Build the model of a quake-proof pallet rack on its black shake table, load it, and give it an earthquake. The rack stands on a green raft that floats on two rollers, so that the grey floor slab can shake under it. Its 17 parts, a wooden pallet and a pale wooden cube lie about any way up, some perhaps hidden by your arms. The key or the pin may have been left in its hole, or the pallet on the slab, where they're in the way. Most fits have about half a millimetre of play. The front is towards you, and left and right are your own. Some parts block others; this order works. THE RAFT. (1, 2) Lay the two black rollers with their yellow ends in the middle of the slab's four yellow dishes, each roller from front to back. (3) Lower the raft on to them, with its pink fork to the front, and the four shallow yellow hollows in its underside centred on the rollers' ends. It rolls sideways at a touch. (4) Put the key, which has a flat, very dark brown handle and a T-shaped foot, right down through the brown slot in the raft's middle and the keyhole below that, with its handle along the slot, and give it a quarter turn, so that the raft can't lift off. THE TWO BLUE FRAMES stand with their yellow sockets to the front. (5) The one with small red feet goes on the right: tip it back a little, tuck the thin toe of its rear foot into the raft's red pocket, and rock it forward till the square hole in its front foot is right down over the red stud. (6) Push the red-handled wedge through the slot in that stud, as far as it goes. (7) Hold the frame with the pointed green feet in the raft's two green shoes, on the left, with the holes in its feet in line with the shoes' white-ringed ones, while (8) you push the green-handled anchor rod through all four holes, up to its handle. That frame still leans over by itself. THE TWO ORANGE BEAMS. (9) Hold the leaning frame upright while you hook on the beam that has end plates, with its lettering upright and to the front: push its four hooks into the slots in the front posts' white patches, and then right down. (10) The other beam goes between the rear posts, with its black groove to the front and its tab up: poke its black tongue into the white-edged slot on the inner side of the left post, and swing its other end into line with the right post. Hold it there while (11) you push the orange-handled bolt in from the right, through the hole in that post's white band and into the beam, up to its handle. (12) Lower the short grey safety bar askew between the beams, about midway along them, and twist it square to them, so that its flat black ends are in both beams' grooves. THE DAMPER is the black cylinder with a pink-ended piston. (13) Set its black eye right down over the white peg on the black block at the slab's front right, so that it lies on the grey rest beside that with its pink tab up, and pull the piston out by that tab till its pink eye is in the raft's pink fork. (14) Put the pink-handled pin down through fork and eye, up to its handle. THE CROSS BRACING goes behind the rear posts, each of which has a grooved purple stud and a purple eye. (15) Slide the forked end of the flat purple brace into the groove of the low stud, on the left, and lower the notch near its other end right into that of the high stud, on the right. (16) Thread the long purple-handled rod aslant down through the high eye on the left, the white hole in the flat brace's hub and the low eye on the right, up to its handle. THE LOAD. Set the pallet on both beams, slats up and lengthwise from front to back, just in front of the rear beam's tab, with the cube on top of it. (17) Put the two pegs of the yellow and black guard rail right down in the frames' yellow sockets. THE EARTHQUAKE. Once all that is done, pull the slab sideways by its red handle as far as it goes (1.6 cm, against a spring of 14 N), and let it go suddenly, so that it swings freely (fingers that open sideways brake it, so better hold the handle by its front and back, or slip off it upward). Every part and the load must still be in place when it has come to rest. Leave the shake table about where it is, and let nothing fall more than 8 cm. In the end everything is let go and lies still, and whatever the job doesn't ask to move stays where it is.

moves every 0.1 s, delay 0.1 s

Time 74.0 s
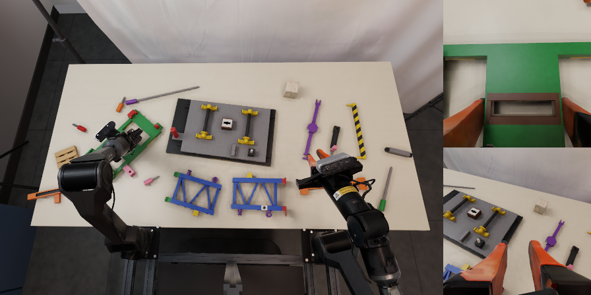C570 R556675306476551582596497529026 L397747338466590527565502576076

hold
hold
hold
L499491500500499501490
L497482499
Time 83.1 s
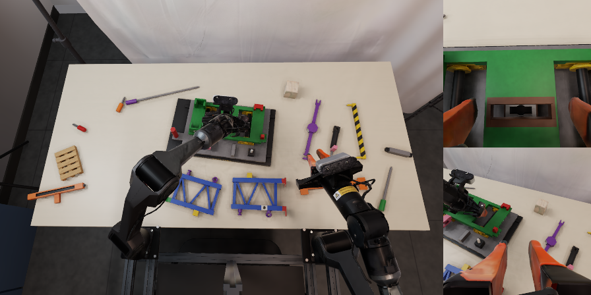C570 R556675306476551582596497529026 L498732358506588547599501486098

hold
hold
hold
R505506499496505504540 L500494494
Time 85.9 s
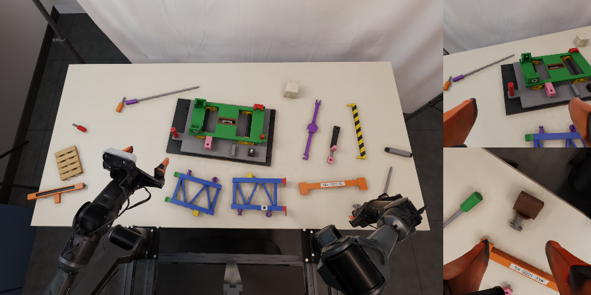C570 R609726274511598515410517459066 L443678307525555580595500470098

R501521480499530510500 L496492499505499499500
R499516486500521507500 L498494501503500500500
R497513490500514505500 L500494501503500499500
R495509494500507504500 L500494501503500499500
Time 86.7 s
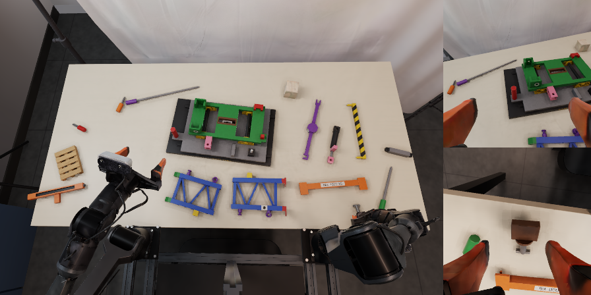C570 R613732268508599512401509492066 L442676306524551582596501471098

R491505497499501503500
R493504498
R495502499
R497501499
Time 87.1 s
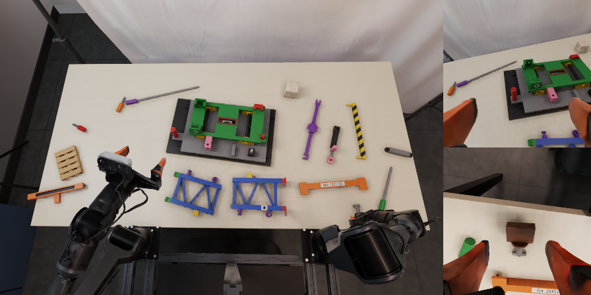C570 R612733268506599512401507493066 L442676306524551583596501471098

R498501499
hold
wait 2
R500505501500499501500
R500511501
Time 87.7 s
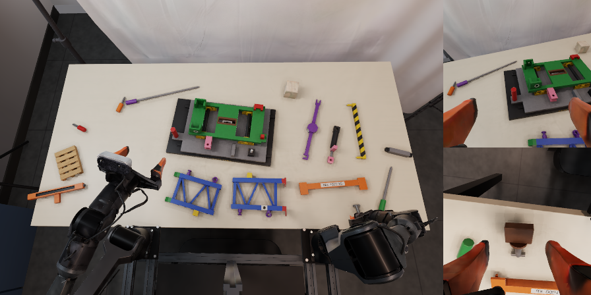C570 R611733268506599512400506493066 L442676306524551583596501471098

R500516502501499502500
R502518503
R503518504
R503518504
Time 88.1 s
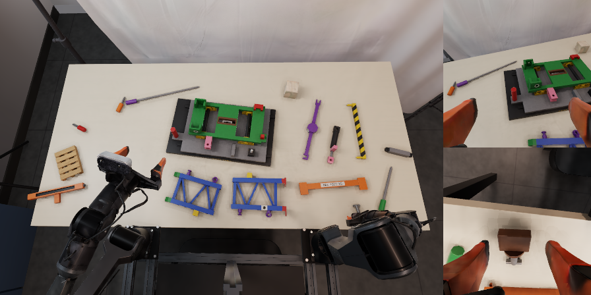C570 R610738268502599512400503493066 L442676306524551583596501471098

R503514503
R504511502500501499500
R503506501
R503503501
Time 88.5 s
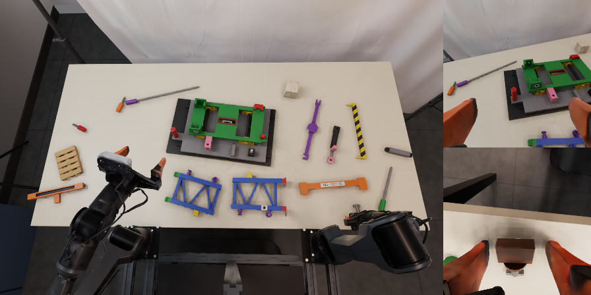C570 R611743269502599512400503494066 L442676306524551583596501471098

R502501501
R502501501
R502500501501500499460
R501500501501500499460
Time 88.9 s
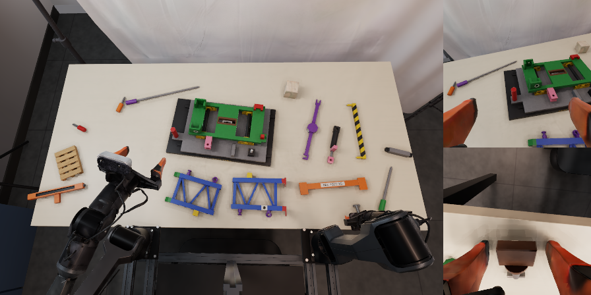C570 R611744269502599512400503494059 L442676306524551583596501471098

R501500501500499499460
R501500500500499499464
R501500500500500499464
R501500500500500499464
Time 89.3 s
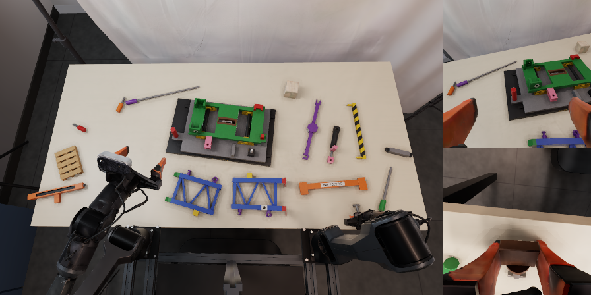C570 R611744269503599512400503494038 L442676306524551583596501471098

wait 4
R503491500
R504483500
R504473500500499498490
R503466500
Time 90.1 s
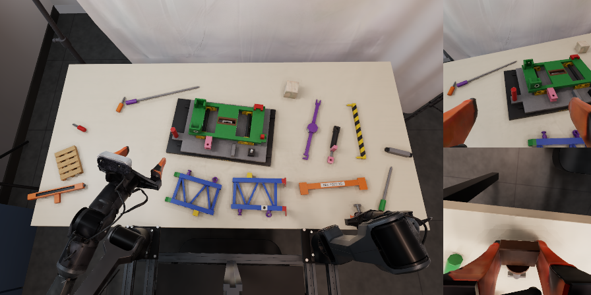C570 R612741269504599512400505494038 L442676306524551583596501471098

R502469510501493498490
R502474520503487497490
R503482536505478493490
R505487548507471490490
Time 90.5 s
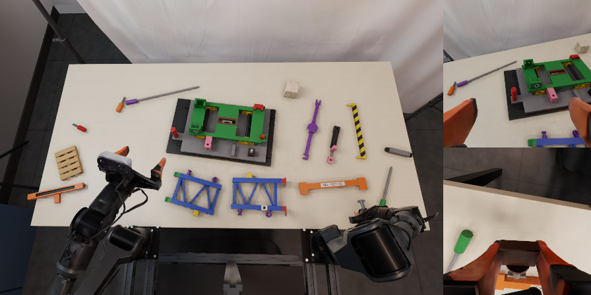C570 R612734273505599514401507485038 L442676306524551583596501471098

R504489558509467487490
R504489562510465486490
R499490564510465485490
R495490565510466485490
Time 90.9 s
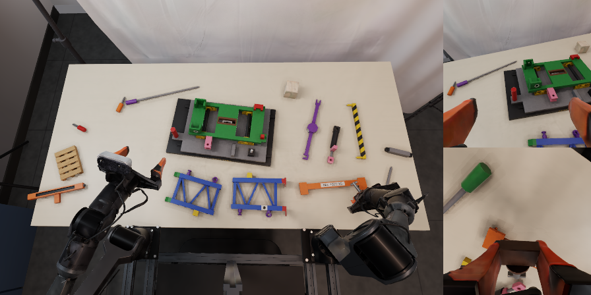C570 R611731290509596525415521451038 L442676306524551583596501471098

R491489565511467484490
R489488565511467484490
R485487564512468483490
R482486564512469483490
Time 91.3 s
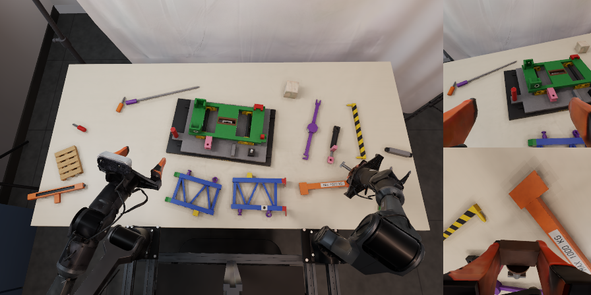C570 R606730309511591539445538426038 L442676306524551583596501471098

R478485563512471482490
R475483563512471481490
R471481561513473481490
R468480560513473481490
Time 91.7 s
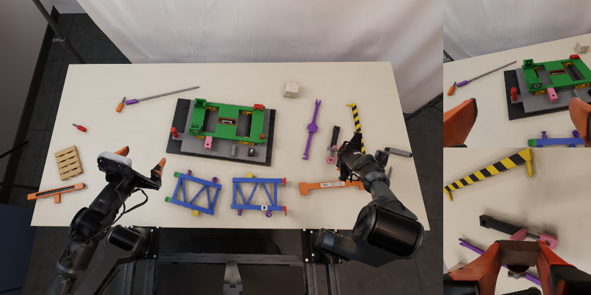C570 R597727327511584552481554418038 L442676306524551583596501471098

R465479558514475480490
R462478556514475480490
R459476553514476479490
R456475551514477478490
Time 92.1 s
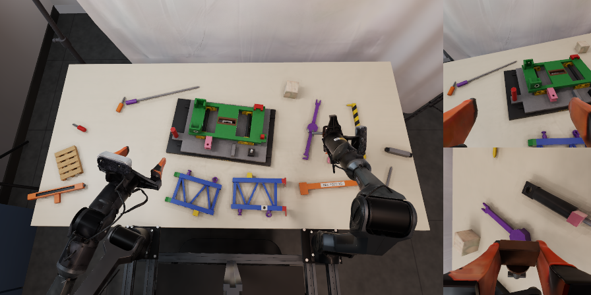C570 R586724342510576564512563423038 L442676306524551583596501471098

R454474547515479477490
R452473544515481478490
R449472540515482477490
R446471538515483477490
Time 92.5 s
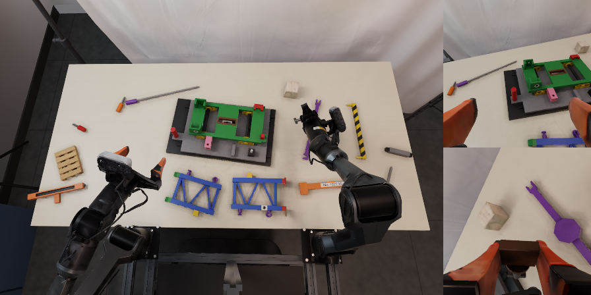C570 R568719357507563577550565442038 L442676306524551583596501471098

R445471532514485477490
R443471528514486477490
R441472522513488477490
R440472518513489477490
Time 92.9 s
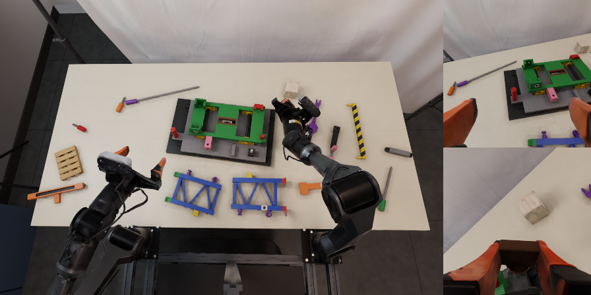C570 R549714366506551586574555462038 L442676306524551583596501471098

R439473512512491477490
R438474507511492477490
R438477500509493478490
R438480494507494478490
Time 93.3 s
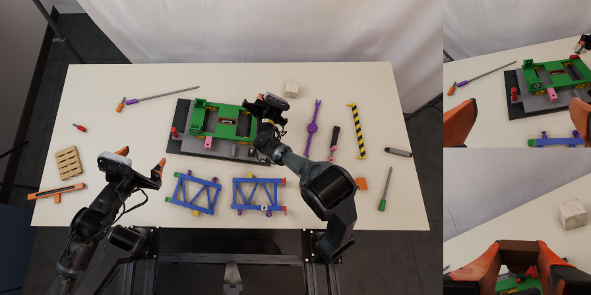C570 R528709369507540591590536477038 L442676306524551583596501471098

R440485488504496479490
R443489484502497480490
R451494482500497484490
R458498481499498486490
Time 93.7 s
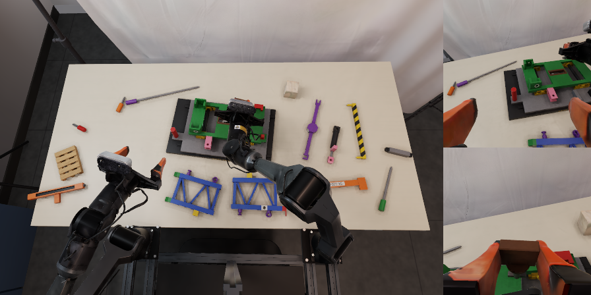C570 R507707364509536593598514485038 L442676306524551583596501471098

R469504486499499491490
R477508490500499494490
R488511495500500497490
R496512499501500498490
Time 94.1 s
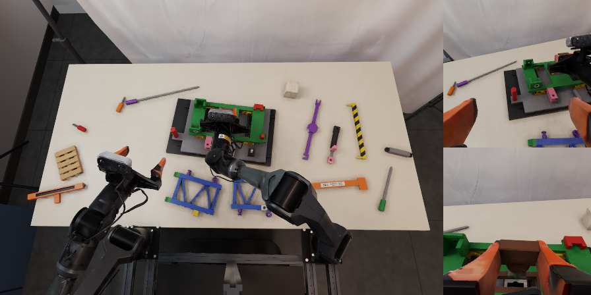C570 R497712358511538592599501487038 L442676306524551583596501471098

R499504502
R499497503
R498492503503500501490
R498491503503500501490
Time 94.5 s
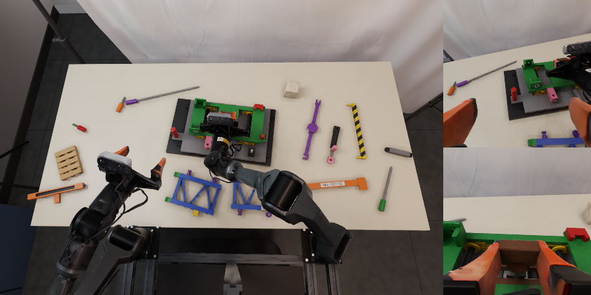C570 R497716358513539591599499487038 L442676306524551583596501471098

R498491502
R498492502
R498492502
R498494502
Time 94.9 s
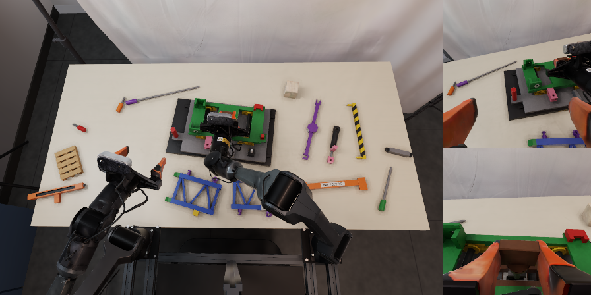C570 R497716358513537592599499487038 L442676306524551583596501471098

R498495501
R498496501
R499496501
R499497501
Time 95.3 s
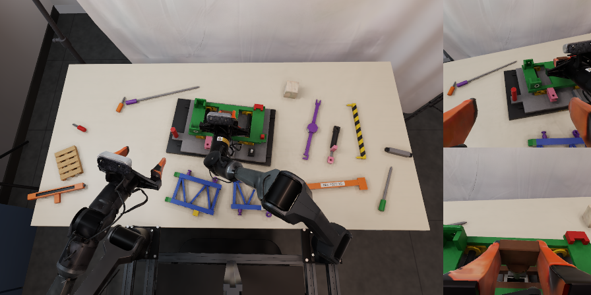C570 R497715358513537592599500487038 L442676306524551583596501471098

R499498500
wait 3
R500502500
R500504500
R500506500
R500509500
R501511499
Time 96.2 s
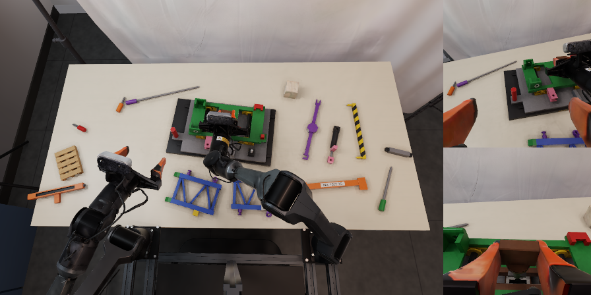C570 R497714359512536593599501487038 L442676306524551583596501471098

R501514499
R501516499
R502517499
R502516499
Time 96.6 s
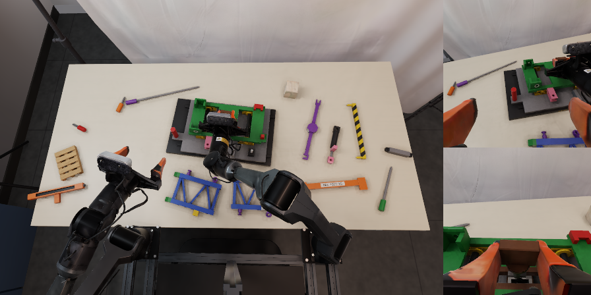C570 R496716359512536593599502487038 L442676306524551583596501471098

R502516499
R503514499
R503512499
R503510499
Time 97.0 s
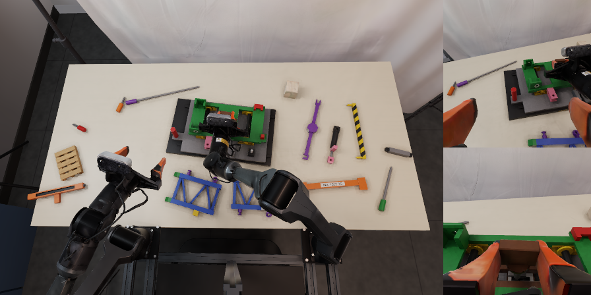C570 R496718359512535593599502487038 L442676306524551583596501471098

R503510498
R503510498498500498490
R503508498
R502506499
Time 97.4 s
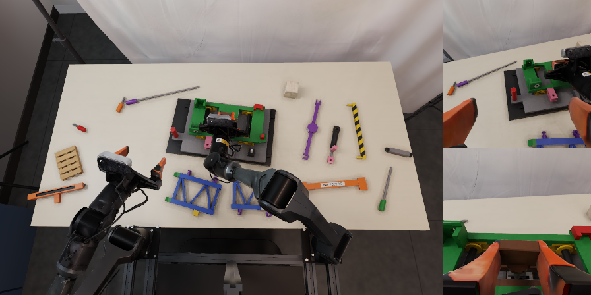C570 R496719359512536593599501487038 L442676306524551583596501471098

R501503499
R500502500
hold
hold
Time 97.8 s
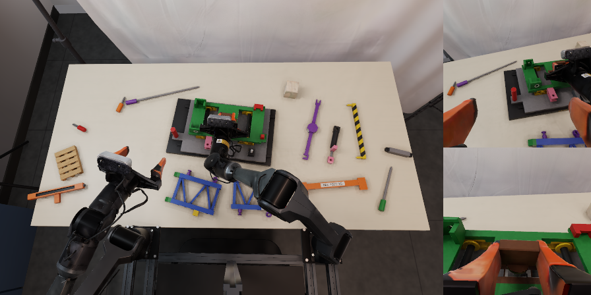C570 R497720358512536592599501487038 L442676306524551583596501471098

R500504500
R499506500498501501490
R499507500
R499507500
R498509500499500501490
R498510500
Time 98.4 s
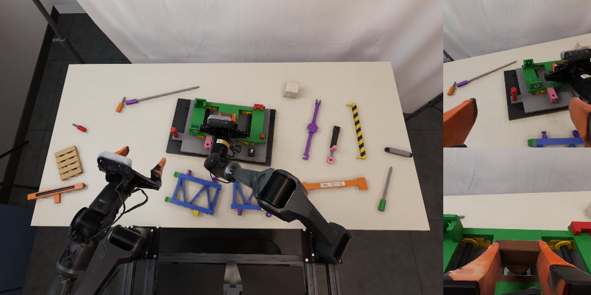C570 R497721358513537592599500486038 L442676306524551583596501471098

R499512500
R499515500
R500515500
R500515500
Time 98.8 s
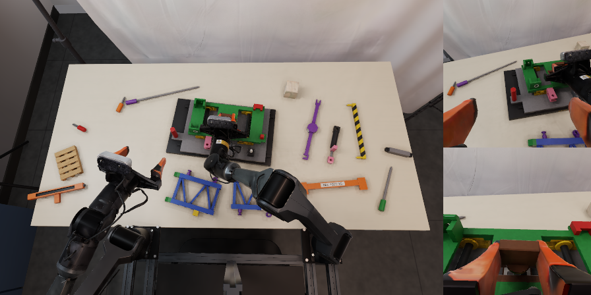C570 R497721358513536592599501486038 L442676306524551583596501471098

R500515500
R501515500
R501515500
R501515500
R501515500
R501515500
R501515500
R500517500498500500490
R499519501
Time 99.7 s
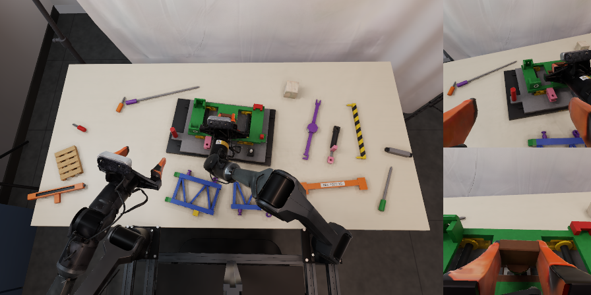C570 R497721358513535593599501486038 L442676306524551583596501471098

R499518501
R500518501497500500490
R500518501496500500490
R500518501496500500490
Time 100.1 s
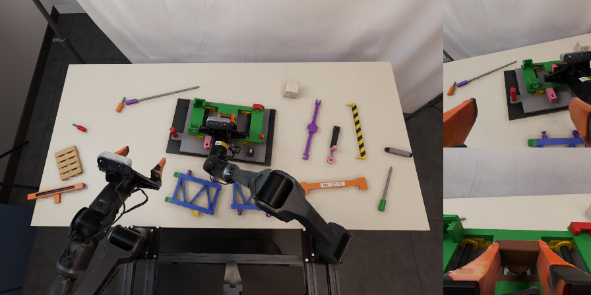C570 R496721358513533593599500486038 L442676306524551583596501471098

R500518501496500500490
R500518501496500500490
R500518501496500500490
R501518501496500501490
R501511502495500501490
R501504502495500502490
R501502502495500502490
R502499503495500503490
R500498502497500502490
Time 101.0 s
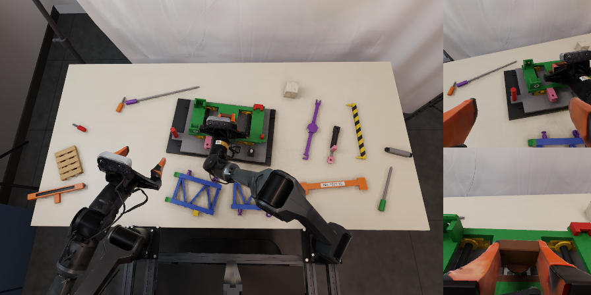C570 R497721358514535593599499486038 L442676306524551583596501471098

R497498500
R497498500
R498498500
R498498500
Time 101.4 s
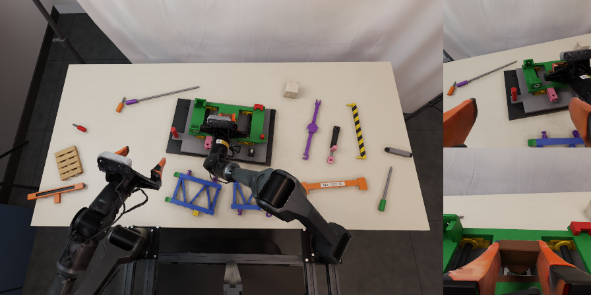C570 R497721358514536592599499486038 L442676306524551583596501471098

R497498500
R497498500
R497498500
R497498500
R497498500
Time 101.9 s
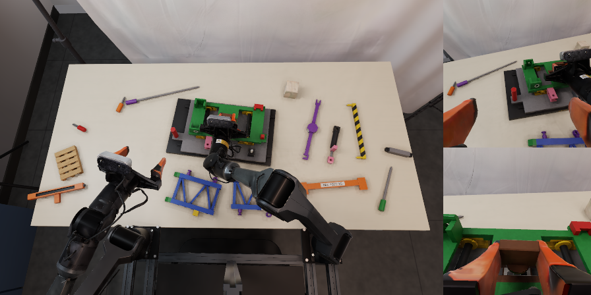C570 R497721359514537592599499485038 L442676306524551583596501471098

R498498500
R498498500
R498498500
R498498500
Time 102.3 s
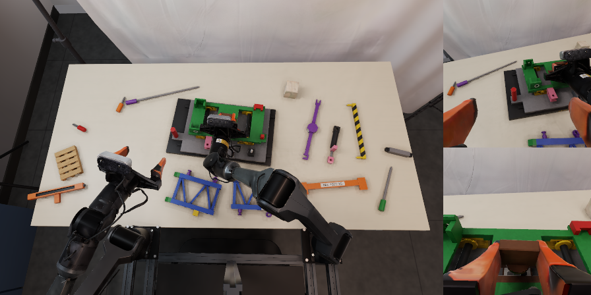C570 R497721359514538592599500485038 L442676306524551583596501471098

R498499500
hold
R499502500500499500490
R498505500
R498507500500498499490
R498510500
R498513500
R499515499
R500516499499498497490
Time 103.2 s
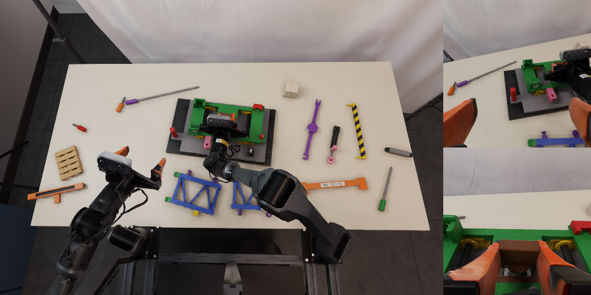C570 R496721359513537592599501486038 L442676306524551583596501471098

R501519499499498497490
R501522498499499497490
R501522498499499497490
R501520500498499498490
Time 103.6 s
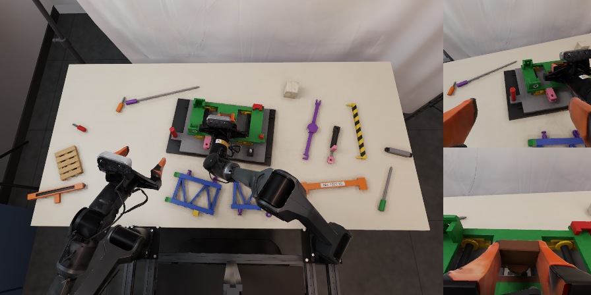C570 R496721359513536592599501486038 L442676306524551583596501471098

R501519501498500499490
R501518501
R501518500
R501519500
R501519500
R500519501
R500518500
R500518500
R501518501
R501518501
R501510501498500500490
R502503501
R501499502498500501490
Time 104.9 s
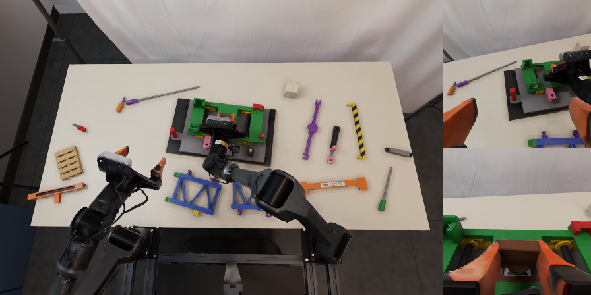C570 R496721359513535593599501485038 L442676306524551583596501471098

R499495502
R498497501
R497499500499498499490
R498499500
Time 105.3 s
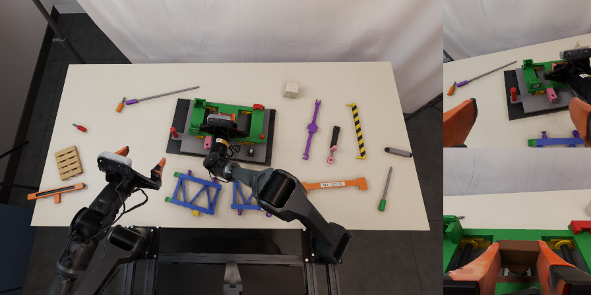C570 R497721359513538592599501485038 L442676306524551583596501471098

R498499500
hold
hold
R499503500
